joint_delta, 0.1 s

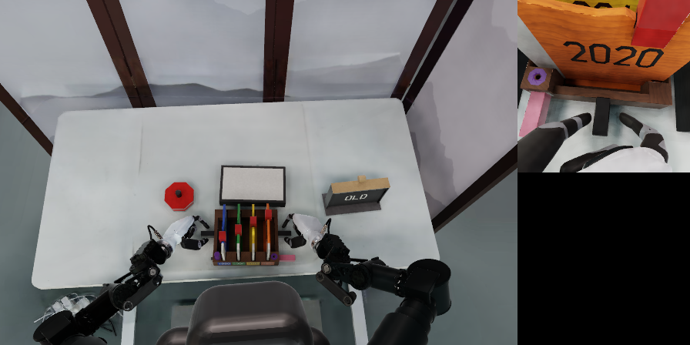R joints 54 -31 -3 91 -62 -26 -28, 397 -115 30, -6 63 -78, 100 10 0, 31, tips -31 129 184, -36 175 192, -34 130 137, -57 132 135, -75 133 133. L joints -23 25 -38 -86 79 6 22, 396 117 28, -1 -84 -54, 100 -1 0, 31, tips 48 127 182, 54 173 190, 48 129 136, 70 131 131, 89 132 128. Camera 1 -12 1275, 43 -2 -90, -1 -100 2

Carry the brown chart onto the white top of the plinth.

R496506497496496495501484t501503499i501492498 L502497502502503502499484t499504498i498492498l500500500
